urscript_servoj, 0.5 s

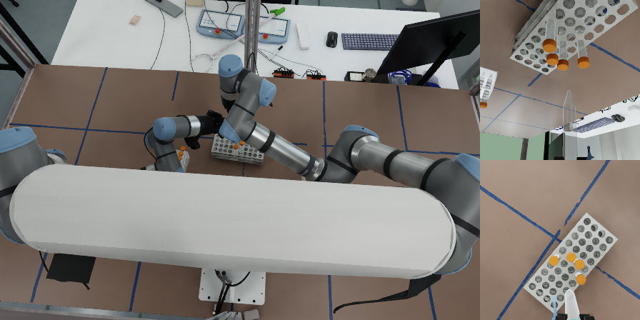R joints 41 -18 83 -118 117 114, 520 46 321, 0 0 -100, -83 -56 0, 21. L joints -37 -119 -103 -147 -98 -205, 514 54 294, 47 -70 -55, 83 56 -1, 15. Camera -151 -27 1394, 42 3 -91, 7 -100 0
servoj([0.7115, -0.3098, 1.4424, -2.0575, 2.0436, 1.9881]) # right
rq_move(195) # right
servoj([-0.6450, -2.0748, -1.7900, -2.5602, -1.7028, -3.5737]) # left
rq_move(212) # left

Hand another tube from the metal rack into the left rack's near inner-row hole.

rq_move(150) # right
servoj([-0.6445, -2.0740, -1.7888, -2.5653, -1.7015, -3.5737]) # left
rq_move(255) # left
